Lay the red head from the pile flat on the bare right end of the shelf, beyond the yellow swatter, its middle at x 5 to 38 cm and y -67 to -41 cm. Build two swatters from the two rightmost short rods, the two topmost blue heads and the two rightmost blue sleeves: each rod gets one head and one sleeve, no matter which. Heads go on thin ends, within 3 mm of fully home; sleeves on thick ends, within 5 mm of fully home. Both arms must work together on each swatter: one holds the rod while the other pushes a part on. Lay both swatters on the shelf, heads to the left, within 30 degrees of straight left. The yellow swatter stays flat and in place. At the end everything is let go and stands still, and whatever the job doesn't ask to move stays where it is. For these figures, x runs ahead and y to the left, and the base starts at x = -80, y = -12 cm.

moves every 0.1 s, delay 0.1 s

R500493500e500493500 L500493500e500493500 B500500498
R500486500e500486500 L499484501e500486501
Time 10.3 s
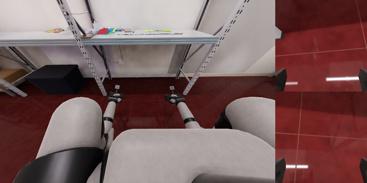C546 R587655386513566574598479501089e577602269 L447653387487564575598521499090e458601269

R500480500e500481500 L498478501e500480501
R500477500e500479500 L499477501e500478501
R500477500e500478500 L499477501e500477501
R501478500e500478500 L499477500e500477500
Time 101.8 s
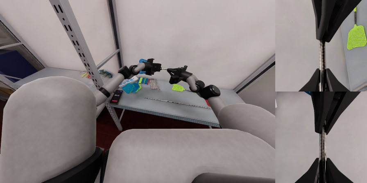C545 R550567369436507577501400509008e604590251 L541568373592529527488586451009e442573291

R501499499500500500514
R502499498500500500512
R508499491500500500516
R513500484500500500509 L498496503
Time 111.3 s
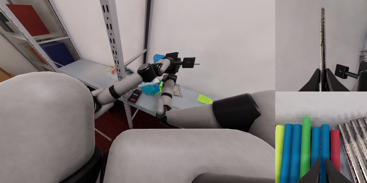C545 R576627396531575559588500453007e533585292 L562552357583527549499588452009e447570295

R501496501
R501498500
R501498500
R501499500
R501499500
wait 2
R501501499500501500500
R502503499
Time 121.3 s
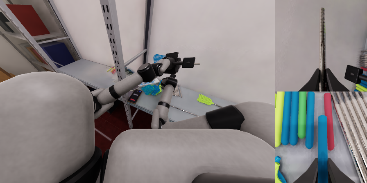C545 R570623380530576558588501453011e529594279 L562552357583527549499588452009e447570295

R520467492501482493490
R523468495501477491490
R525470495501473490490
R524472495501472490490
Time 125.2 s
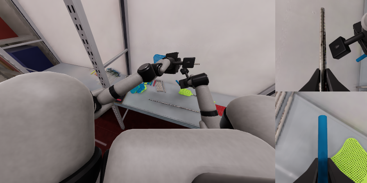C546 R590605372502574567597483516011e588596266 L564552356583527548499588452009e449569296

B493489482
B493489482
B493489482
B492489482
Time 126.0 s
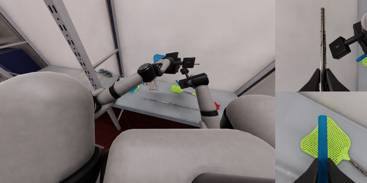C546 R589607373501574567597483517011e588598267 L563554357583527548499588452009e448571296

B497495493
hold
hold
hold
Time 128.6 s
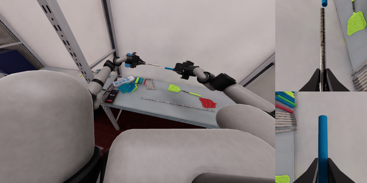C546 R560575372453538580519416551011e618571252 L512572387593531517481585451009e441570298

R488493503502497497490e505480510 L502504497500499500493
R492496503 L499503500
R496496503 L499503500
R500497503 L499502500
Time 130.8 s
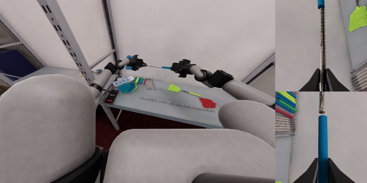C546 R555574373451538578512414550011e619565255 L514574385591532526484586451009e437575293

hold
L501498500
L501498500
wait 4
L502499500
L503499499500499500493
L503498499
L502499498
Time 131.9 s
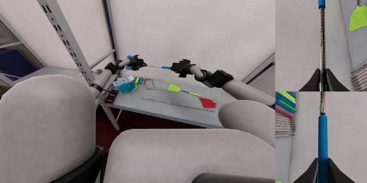C546 R555574373451538578512414550011e619565255 L515574385591532527485586450009e437575292

L501500500
L501499499500499500493
L502499499
L502499499
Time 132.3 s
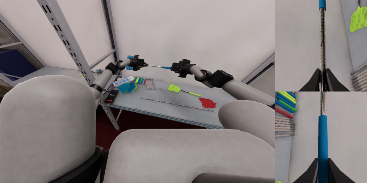C546 R555574373451538578512414550011e619565255 L516574385591531528486586450009e437575292

L502500499
L503499499
L503499499501499500493
L503499499
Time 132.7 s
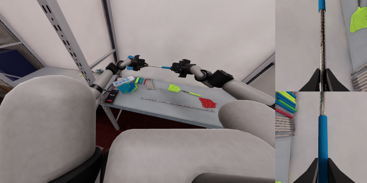C546 R555574373451538578512414550011e619565255 L517574384591531528486586451009e437576292

L502500499
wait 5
L500500500500501499493
L501501501500502498493
L502500501500502497493
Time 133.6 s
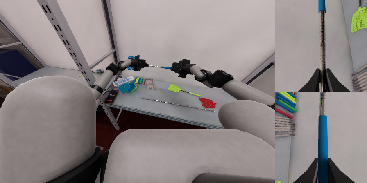C546 R555574373451538578512414550011e619565255 L517574384591531529486586451009e437576291

R499498500 L503499501
R498498500e502491502 L503498501500501499493
R498499501e502490503 L503498500
R498499501 L503498500
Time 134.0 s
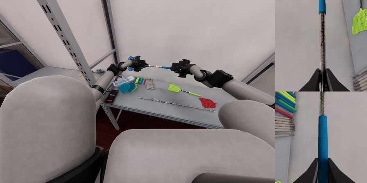C546 R555574373451538578512414549011e619564256 L518575384592529528488586451009e438577292

R498498500 L503498499
R499498500 L503497499
L502498500
L501498500
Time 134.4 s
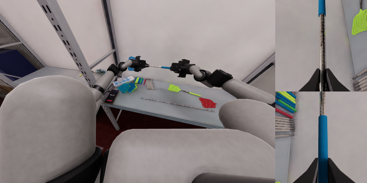C546 R554574373451538578512414549011e620563256 L519575384592529528488586451009e438577292

L502498499
L501498500
L501498500
L501498500
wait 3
R499499500503500499490
R499499500506500498490 L501499499
R499500500513500496490 L501499499
R499500500518500495490 L501499499
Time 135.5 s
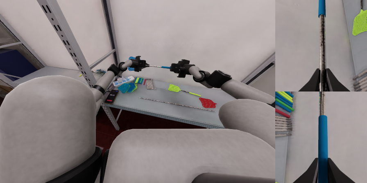C546 R554573373452534581511411544011e619564256 L519575385592528528488586451009e439577292

R498500499520500495490 L502500499
R498500499521499495490 L503501499
R497500499511499498490 L503501499
R497499500501499501490 L502501499
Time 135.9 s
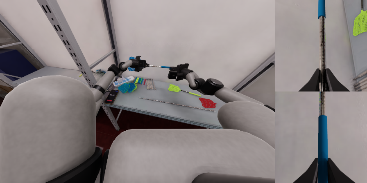C546 R554574373454515588503402519011e619567255 L519575384592528528488586451009e439577292

R498499501488499503490 L502499500500500500493
R497497500478499506490e505479507 L502499500
R499496501479500504490e505477508 L502498500
R498495500485500502490 L502498500
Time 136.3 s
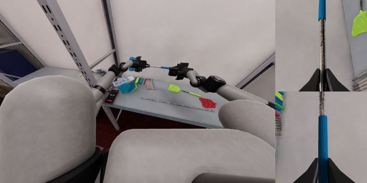C546 R553574374453528583510408537011e619564256 L520576384592528527488586451009e439577292

R498496500498499500490 L503498499
R498497500510499497490 L503499499
R497499500519499495490 L503499499
R497500499524499494490 L503500498
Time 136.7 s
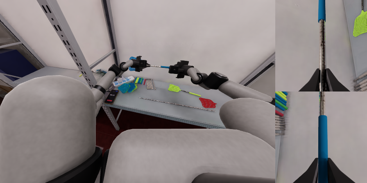C546 R553573374454528584508407536011e620562257 L520575385592528528489586451009e439577292

R496500499516499497490 L504500498
R496500499507499500490 L503500499
R497498500494499502490e502489503 L502499500
R497498500484499504490e505478506 L502498500500500499493
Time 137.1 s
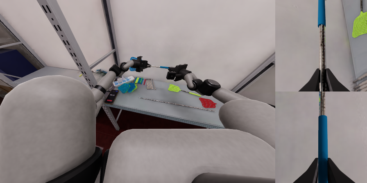C546 R552574374454515587505402520011e618566256 L521575384592528527488586451009e440577292

R498497500480499503490 L503498500
R498496500480499504490 L503498499
R498497499486499503490 L502498499
R498497499491499501490 L502498499
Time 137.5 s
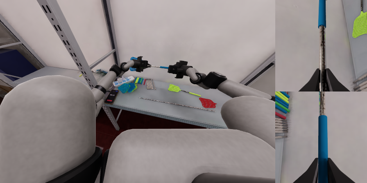C546 R552574374452533581512411544011e620560258 L522575384592528527488586451009e440577293

R498498499495499500490 L502499499
R498498499e501493502
R498499499
R498499499
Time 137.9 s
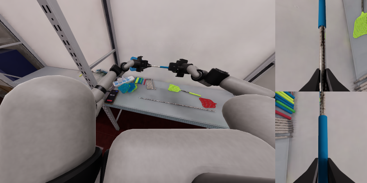C546 R552574374452538579512413549011e620558259 L522575384592528527489586451009e440578293

R498499499
R498499499
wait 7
R499499500503500500490
R499499500506500499490
R498500500513500497490 L502499499
R497500500519500496490 L503499499
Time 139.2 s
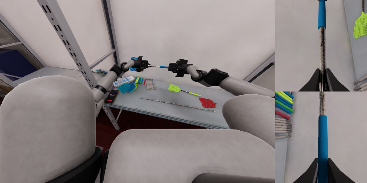C546 R552573374452535581510411544011e620558259 L522575384592527527489586451009e440578293

R496500499521500496490 L503500499
R497500499521500496490e496515498 L504500498
R497500500511500498490e498505501 L504500499
R497500501501500500490 L504499499
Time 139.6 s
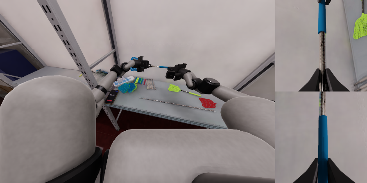C546 R551575374454516587504402520011e619563258 L524576384592528527488586451009e440578293

R497495502489500503490 L503496500
R497495501479500505490 L503498500
R497495500480500504490 L503498500
R497495501485500503490 L503497500
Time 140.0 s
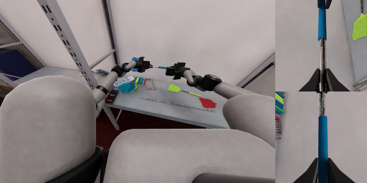C546 R549575375452529583509408537011e619560260 L525576383592528527488586451009e441578293

R497497501498500500490e500490504 L503498500
R497496501510500497490e500497501 L503498500
R498498501520501495490 L504498499
R498499500525500494490 L504498499
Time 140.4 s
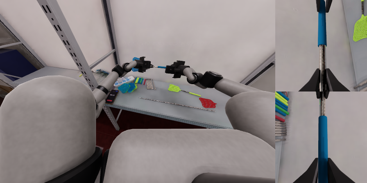C546 R548574375453529583507407536011e619558261 L526575383592527527489586451009e441578293

R496501499516500497490 L503501498
R496501500506500500490 L504501498
R498498501494501502490e501488505 L503498500
R498498501485501504490e503476507 L504498499
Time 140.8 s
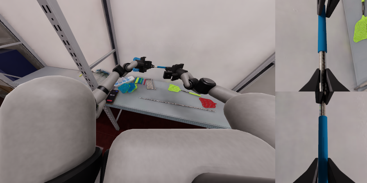C546 R547575375453516587504402521011e618563261 L528576383592528527488586451009e441579293

R499494501481500504490 L503497500
R498495501481500504490 L502497500
R499497501487501502490 L502499500
R500497501492501501490 L501498501
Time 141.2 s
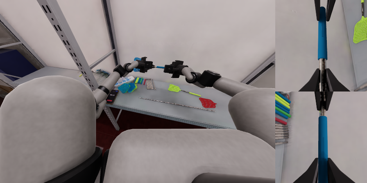C546 R546574375452534580510411544011e619555263 L529576382592528527488586451009e442579293

R500498501496500501490e500489503
R500498500e500491502
R500497500
hold
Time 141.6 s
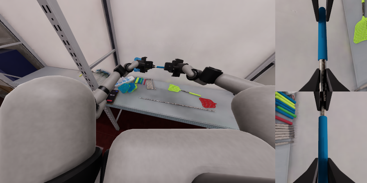C546 R546574375451539578511414550011e619553264 L529576382592528527488586451009e442579293

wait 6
R499498500
R499498500
hold
L500499500500501501493
R499499500 L501499500
R498499500 L503500498500502500493
R497498500500499501490 L504500499
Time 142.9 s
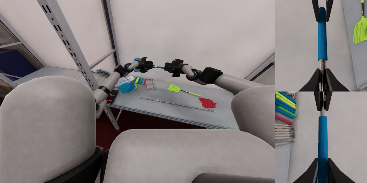C546 R546575375452539578511414550011e619553264 L529576382592528527488586451008e442579293

R496499500e499491503 L504500499
R495498500e499489503 L503500499
R497495501 L504498498
R497495500 L504497498
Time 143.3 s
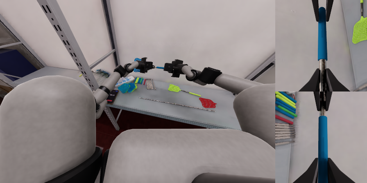C546 R546575376452539578511414550011e619551265 L529577383592528526488586450008e443579293

R497495500 L504498497
R497495500 L504498497
R497495500 L504498497
R497495500 L504498497
R497495500 L504498497
R497495500 L504498498
R497496500 L504498498
R497495500 L504498497
R497495500 L504498497
R497495500 L504498497
R497495500 L504498497
R497496500 L504498498
R498496500 L503498498
R499497500 L502498499
R499498499 L501499499
R500499499501498501514e500487501 L501499499
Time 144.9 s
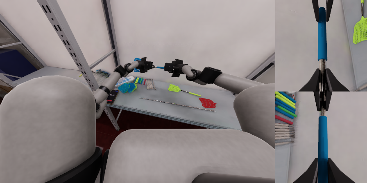C546 R546575376452539578511414550011e619550265 L529577383592528526488586451008e443579293

Re500486501 L500499500
R503496497500499500513
R509496497 L497497503
R514498489498502500506 L494499504
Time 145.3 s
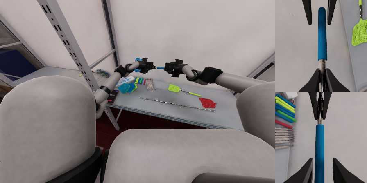C546 R545574374449537577512413549024e619545264 L530577382593528524487586451008e443579294

R519496484497503501506 L492501505
R529505485494506505500 L488509501498499500493
R537513488491509510500 L484516499495499501493
R545524492487512516500 L482526488488498503493
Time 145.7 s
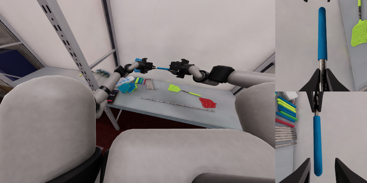C546 R551571368448535578520417551029e620534259 L529578381593528523486586451009e442579293

R551533496484515519500 L482534478482497505493
R553535499484516520500 L485541466477498507493
R549533497484515521500 L485542462474498508493
R550534497483517519500 L485542460472497509493
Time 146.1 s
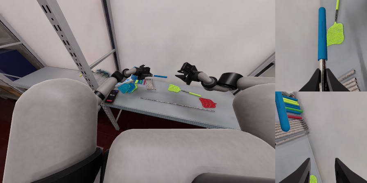C546 R567581366452536580552439559029e619527256 L524591370590540516482569430009e434580286

R549536497482518517500 L485542459472497509493
R546537497482519514500 L486541459473497509493
R545538497481520512500 L486541459473497509493
R545540496479521511500 L487540462474497509493
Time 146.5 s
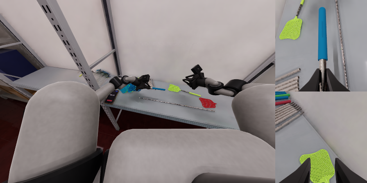C546 R586593366464544583579468551029e619527255 L521607353585553499478534409009e426578279

R543539497479521511500 L488540465476498508493
R538535497481519510500 L491538474483498506493
R534529498484518509500 L492538482488498504493
R525519500489513506500 L494534492494498502493
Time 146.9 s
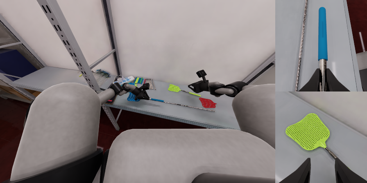C546 R602609365480562576595493531029e620531256 L518621340580558484477505403009e424578276

R517512501493508504500 L495533499497498501493
R510505500496504502500 L500523500
R507502499 L500516500
R505500499 L499510501
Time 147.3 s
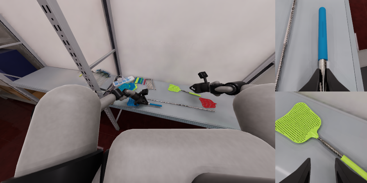C546 R606613365483567573598500522029e620534257 L517633338580558483479500402009e426582274

R505501499 L498506502
R504501499 L498503501500500501514
R504501499 L498502501
R503500500 L498502501500499501511
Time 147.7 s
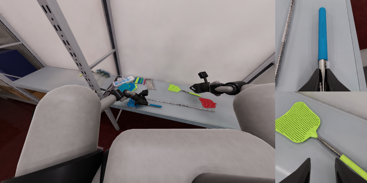C546 R607613365484567572598500522029e620534257 L518634338580558482478500402019e427583274

L497502501
L497501502500499501508
L497501501500500501508
L498500501500499500505
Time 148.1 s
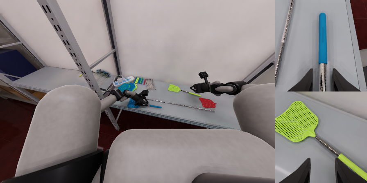C546 R608613365484567572598500521029e620534257 L518634338580558482478500402026e427583274

hold
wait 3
R494500500500498500500e500501501
R478505503499494501500e501509503
R456511505498487501500e501521507
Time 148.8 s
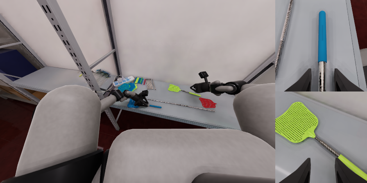C546 R607613366484567572598500522029e620536258 L517635338579558482478500402028e427583274

R434518503498481503500e500533509
R422518501498478504500e498543510
R421514501499478502500e495551510
R424508501501480501500e490557509
